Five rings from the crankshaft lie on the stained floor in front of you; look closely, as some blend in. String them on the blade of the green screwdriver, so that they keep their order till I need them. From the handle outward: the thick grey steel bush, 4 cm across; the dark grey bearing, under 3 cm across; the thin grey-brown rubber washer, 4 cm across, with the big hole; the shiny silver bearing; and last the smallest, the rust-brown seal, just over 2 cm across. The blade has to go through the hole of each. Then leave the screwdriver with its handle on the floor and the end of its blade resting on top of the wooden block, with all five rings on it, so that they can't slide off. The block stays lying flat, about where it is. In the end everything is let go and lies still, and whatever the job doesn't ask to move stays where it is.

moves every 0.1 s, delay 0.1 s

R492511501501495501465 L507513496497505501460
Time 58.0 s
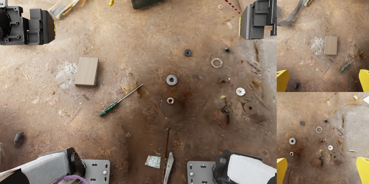C568 R564592318502588547600499497094 L437590320501588548600500498093

R483521503502490501465 L514526492494509503460
R468538505505481503482 L526547485489517505468
R454542509510473504500 L534556481489523508488
R447545512515469506500 L536561479489527509494
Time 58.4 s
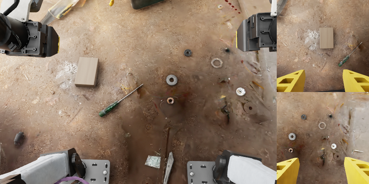C568 R559604317497591542600501506060 L443602316505593536599500487045

R444543518517467506500 L535562481489528510500
R444543521519466507500 L532562484490527510500
R443541524519466508500 L532563485490527510500
R444540523520466509500 L528561488490525509500
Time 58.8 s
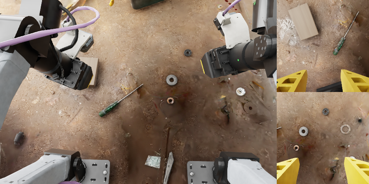C568 R544626317479588542593505536060 L456625307507598517590501457042

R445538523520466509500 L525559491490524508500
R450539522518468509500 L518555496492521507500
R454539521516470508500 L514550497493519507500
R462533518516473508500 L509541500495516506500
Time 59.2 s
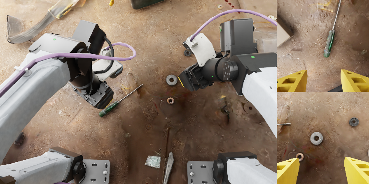C568 R530644320461583540578506562060 L465645301502600502577500436042

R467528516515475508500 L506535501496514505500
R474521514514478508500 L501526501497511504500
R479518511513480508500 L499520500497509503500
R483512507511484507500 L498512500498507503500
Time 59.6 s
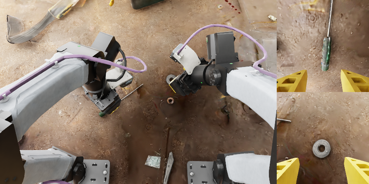C568 R524658323450579537564504577060 L467656302499600497569499427042

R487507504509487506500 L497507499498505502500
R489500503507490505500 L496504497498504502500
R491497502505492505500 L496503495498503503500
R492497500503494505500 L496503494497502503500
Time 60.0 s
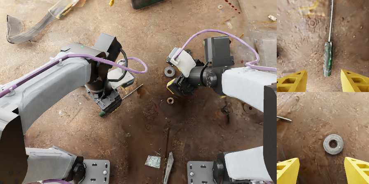C568 R521661325445575537556500583060 L468657303499600498566499425042

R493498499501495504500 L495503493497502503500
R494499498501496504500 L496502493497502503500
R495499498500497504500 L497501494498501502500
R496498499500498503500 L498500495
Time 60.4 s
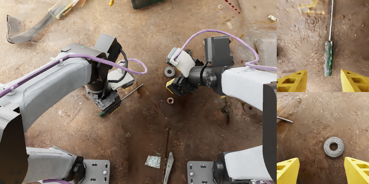C568 R520661325443574536553499585060 L467658303498600498565500424042

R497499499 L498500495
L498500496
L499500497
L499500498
